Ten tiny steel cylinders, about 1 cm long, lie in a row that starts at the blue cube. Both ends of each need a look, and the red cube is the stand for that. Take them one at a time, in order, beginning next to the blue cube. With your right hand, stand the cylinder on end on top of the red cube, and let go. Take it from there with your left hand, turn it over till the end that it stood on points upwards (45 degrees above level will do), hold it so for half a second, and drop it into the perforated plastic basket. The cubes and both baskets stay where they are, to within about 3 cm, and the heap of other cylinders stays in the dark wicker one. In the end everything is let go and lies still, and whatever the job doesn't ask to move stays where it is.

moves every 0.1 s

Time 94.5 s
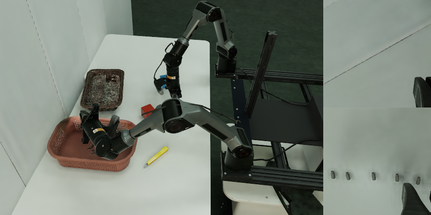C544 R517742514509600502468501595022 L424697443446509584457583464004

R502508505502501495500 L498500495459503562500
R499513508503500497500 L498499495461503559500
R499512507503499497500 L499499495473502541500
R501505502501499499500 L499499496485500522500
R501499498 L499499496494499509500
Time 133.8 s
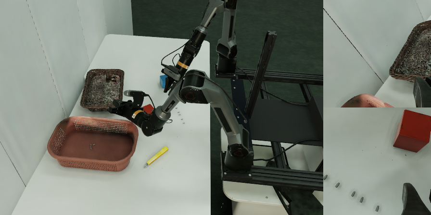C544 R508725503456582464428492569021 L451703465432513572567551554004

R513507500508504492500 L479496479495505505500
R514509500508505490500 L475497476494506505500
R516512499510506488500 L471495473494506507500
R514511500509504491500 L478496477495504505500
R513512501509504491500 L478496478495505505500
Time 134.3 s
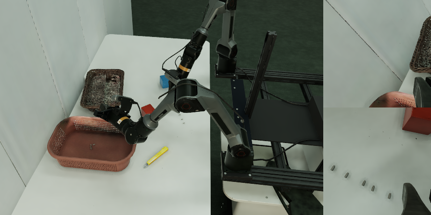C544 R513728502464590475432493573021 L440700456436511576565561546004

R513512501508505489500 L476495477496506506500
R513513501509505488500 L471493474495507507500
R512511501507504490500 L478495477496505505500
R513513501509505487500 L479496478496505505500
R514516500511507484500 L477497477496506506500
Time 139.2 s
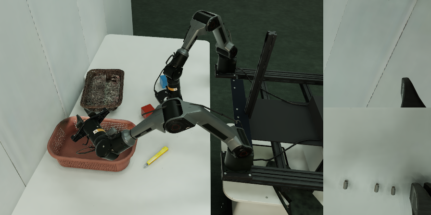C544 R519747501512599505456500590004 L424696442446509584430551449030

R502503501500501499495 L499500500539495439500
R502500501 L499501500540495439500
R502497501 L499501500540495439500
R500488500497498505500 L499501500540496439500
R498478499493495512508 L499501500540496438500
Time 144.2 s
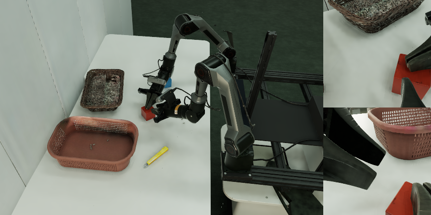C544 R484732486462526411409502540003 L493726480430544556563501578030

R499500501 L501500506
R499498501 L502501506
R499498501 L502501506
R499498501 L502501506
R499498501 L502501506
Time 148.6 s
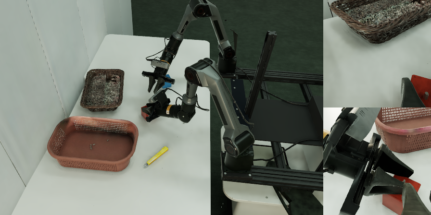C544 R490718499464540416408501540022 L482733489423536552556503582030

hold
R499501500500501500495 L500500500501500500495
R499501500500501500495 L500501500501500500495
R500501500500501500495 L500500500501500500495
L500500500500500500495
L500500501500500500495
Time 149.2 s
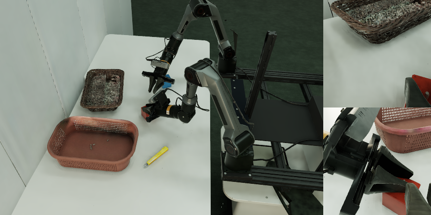C544 R490718499464540416408501540016 L482733489422536552556502583022

L500500501500500500495
L500500500500500500495
L500500500500500500495
R501502500 L500501499500500500495
R501502501 L500501499500500499495
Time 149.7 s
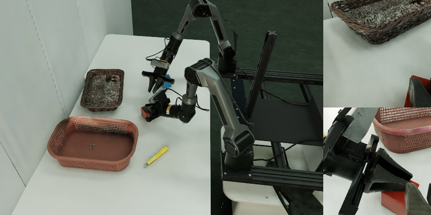C544 R489718499463540416409501541016 L482733489422536552556502583013

L500500499500500499495
L500500499500500499495
L500500499500500500495
L500501499500500499495
hold
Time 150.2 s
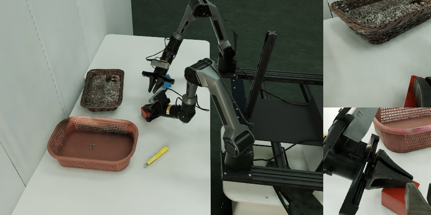C544 R489718499463540416409501541016 L482733489422536552556502583003

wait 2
L500500499500500500508
R503499504505505499500 L497486497497504505500
R506498508510510498500 L493471494494507511500
R504497509510511498500 L494470494493508512500
R506496507511512498500 L489470488492509513500
R509497507512512497500 L484471484491510513500
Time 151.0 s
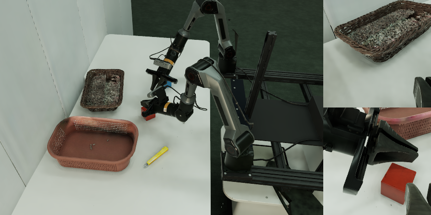C544 R492718502455550426414499551016 L478724488423529557562513577004

R510498506512512497500 L483472482492509513500
R512501505512511496500 L481475480492509513500
R515502504512511495500 L479478478491509512500
R517503503513510494500 L477478476491510512500
R512502503510507495500 L483484483493507509500
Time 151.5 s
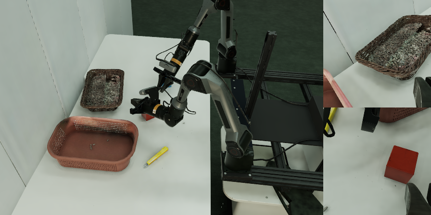C544 R499720502450565442421495562016 L468713479426522563567530568004

R513503501509507494500 L481485483493507509500
R517505499509507493500 L477484480493507509500
R520506497510508491500 L472482476492508511500
R515505499508507493500 L479485481494506509500
R514505499508507492500 L479487481495506508500
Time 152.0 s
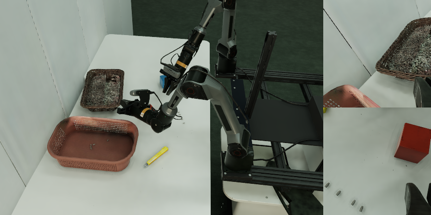C544 R507723502454577455426495567016 L458707471429517569568543560004

R514504496508506492500 L476487478495507508500
R516504494509506491500 L471487474494507509500
R511502495507506493500 L478494479494505506500
R510503496507506492500 L479497479494505505500
R511506495507507491500 L475497476494506506500
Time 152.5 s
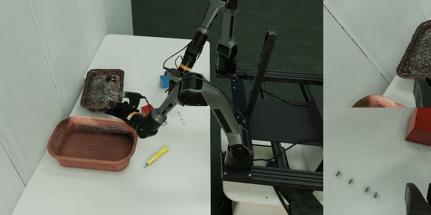C544 R513726500461586467429495571016 L448701463434512574567554551004

R513509494508507489500 L471495473494506507500
R510508496507505491500 L477496477495504505500
R510508496507506491500 L478496478496505506500
R510508496508506490500 L475496476495506507500
R511510495508507489500 L471494473495507508500
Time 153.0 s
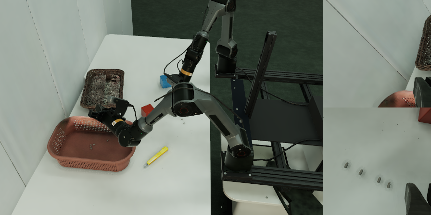C544 R517730498471593479434496575016 L436699453439510578564565542004

R509507497506506491500 L478495477496505506500
R510509496508508488500 L479495478496505506500
R511512495510510485500 L477496477496506507500
R512514495510512482500 L480497481496505506500
R512515497510512481500 L485499483497503504500
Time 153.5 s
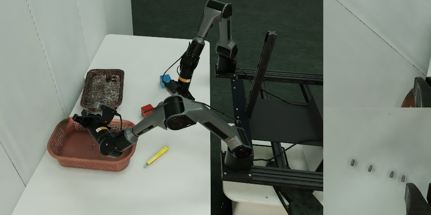C544 R521736496487599492444499583016 L426697444443509582559573534004

R510513498509511482500 L493500490485503521500
R507511500508510484500 L497501495473504540500
R505509501506509486500 L499501497464505554500
R503507502506509488500 L500501497460505560500
R501505502504508490500 L500501497460505561500
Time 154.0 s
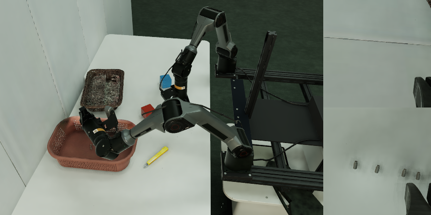C544 R524741494506600501455502589016 L424697443445508583507600495004

R501503502504506492500 L500500497459505561500
R501501502503505494500 L499500496459504561500
R500499502502504496500 L499500496459504561500
R495505505503502498500 L499500496459504562500
R491510507504501499500 L499499496461504559500
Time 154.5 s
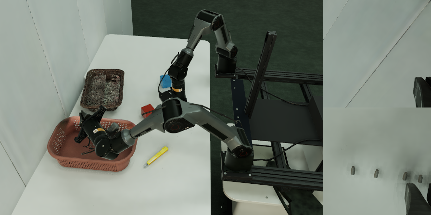C544 R524744494512599503459502591016 L424697443446509584432554450004

R491509507503501499500 L499499496472502542500
R494502503 L499499496485501523500
R496496500500500501500 L499499496494500509500
R497496499 L500498497498499503500
R497498499 L500498497
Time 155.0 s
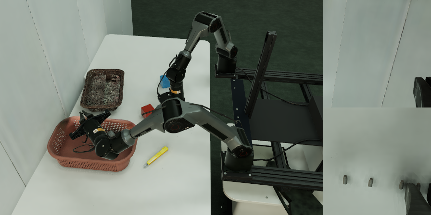C544 R523746495513599505460501592016 L424697443446509584420525446004

R496501499 L500499497
R497503500 L500499496
R497506500 L500499496
R497507500 L500499496
R497507500 L500499497
R497504500 L500498497
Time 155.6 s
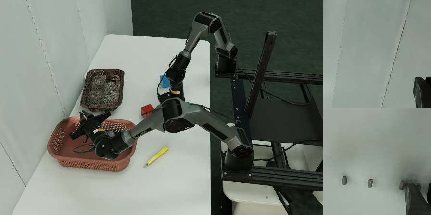C544 R523746495514599505460501592016 L424697443446509584420524446004

R497501500 L499498497
R497499500 L499498497
R497499500 L499498497
R497500500 L499498497
R497500500 L499498497
R497499500 L499498497
R497499500 L499498497
R497500500 L499498497
R497500500 L500499498
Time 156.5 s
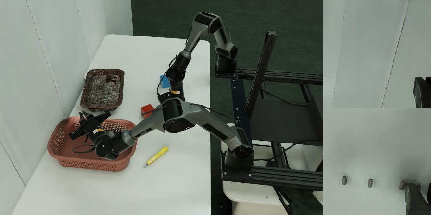C544 R523746495514599505460501592016 L424697442446509583420524445004

R497499500
R497499500
R497500500
R497499500
R497500500
R497500500
R495498499
R493497498
R494499498
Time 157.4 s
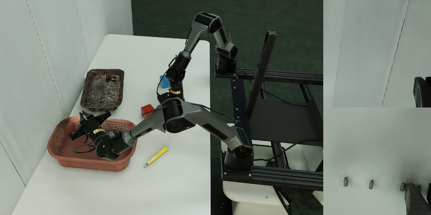C544 R522746495513599504460501592016 L424697442446509583420523445004

R495501499
R496504499
R497506500
R497503501
R497499500
R497499500
R497499501
R498500501
R498500501
R498500501
R498500501
R498500501
R498500501
R498500501
R498500501
R498500501
R498500501
R498500501
R499500500501500500495 L500500501500500500527
R500500500501500500495 L500500500500500500527
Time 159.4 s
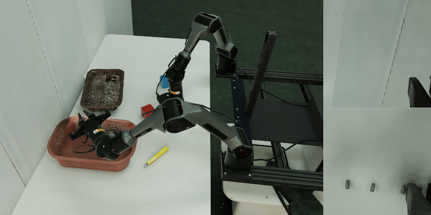C544 R522746494513599504460501592013 L424697442445509583420524445022

R500501500501500500495 L500500500500500500515
R500501500500500500495
R499502501500500500495
R500502501500501500495
R501503501 L500500500513499480500
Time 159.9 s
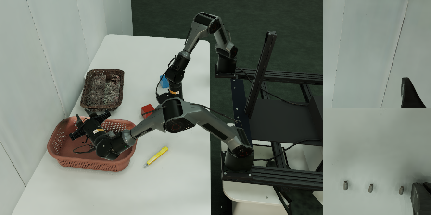C544 R521746495513599505460501592003 L424697442445509583421526445030

R501503501 L500500501526497460500
R501500501 L500500501536496445500
R501497501 L500500500539496440500
R499488500497497506508 L500500500540496439500
R496479500494494512500 L499500500540496439500
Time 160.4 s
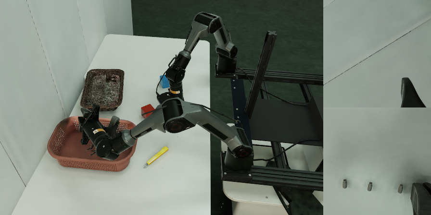C544 R522746495511599504459501591003 L424697442445509583470591471030

R492474499491491517500 L499500500540496439500
R489473496489488520500 L500501500541496439500
R486475496488487521500 L500503501541496439500
R485476495488487522500 L500503501541496438500
R482476495487487522500 L504499503535494454500
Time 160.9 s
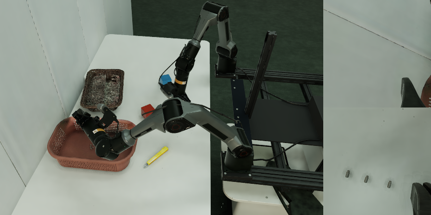C544 R517737495485598489445501584003 L424696442444508582549583525030

R480475494486488521500 L507494504529491470500
R477476494486488521500 L516491510522489481500
R474476495486489521500 L522488515520489484500
R473478496486490520500 L530489522518491485500
R473479495486490519500 L534492524516492485500
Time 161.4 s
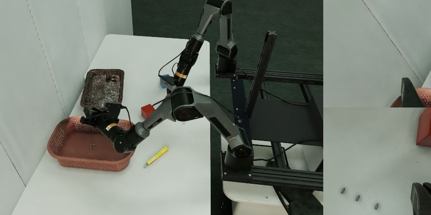C544 R508731493464587467433500574003 L433693446432503573563554556030

R478482495488492515500 L529495520512494488500
R479483495489493514500 L529498520510495489500
R480484495490493513500 L532499521509496489500
R479485496490493513500 L536500523509496489500
R485490497492494510500 L528500519507497492500
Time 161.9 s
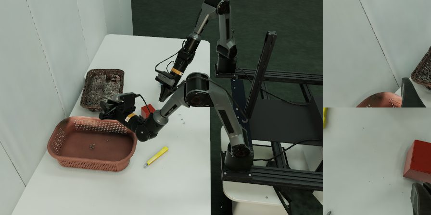C544 R500726492453574452427498568003 L446692454427505568565536567030

R485493496492494509500 L527502519505498493500
R484495496491493509500 L530504520505499492500
R481494495490492510500 L536506523505499491500
R486494496492494508500 L528504519504500493500
R487494495491494508500 L528506519503500493500
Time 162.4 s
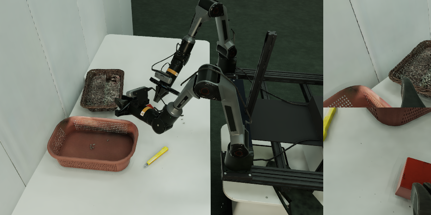C544 R494726491451563440422498562003 L459694461425509566566524571030

R484493494489493508500 L531508520503500493500
R482494493487492509500 L536511524504500491500
R485492494490493508500 L528508519503501493500
R488492493490494507500 L527510518502501493500
R488494493490493507500 L530513520501501493500
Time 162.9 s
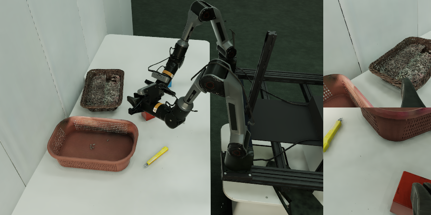C544 R489727489452551429417499555003 L471697468426515566567514572030

R488495494489493507500 L535516523501501491500
R490495495491494506500 L527513518501501493500
R492494495492495506500 L524516516500501493500
R493495495492495505500 L526520518500501492500
R493496495491494505500 L530525521499501490500
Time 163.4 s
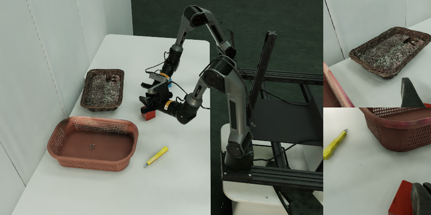C544 R486728488455540420413501549003 L483703475428523566569507572030

R494495496492495505500 L524522516498501492500
R495495497493496504500 L520529513497500492500
R496495496493496504500 L519535513496499491500
R496496496493496504500 L520539515495498490500
R496495497494497504500 L514527511496499493500
